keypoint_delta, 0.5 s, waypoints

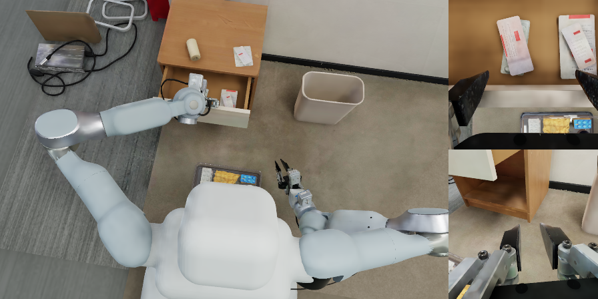R 229 1245 348, -29 40 87, 95 0 31, 23. L -73 1134 558, 7 89 46, 99 0 -14, 90. Camera 1549, 1 95 31, 100 -1 0

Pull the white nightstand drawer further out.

R500500499505501502496501499 L500503496503501498494502498
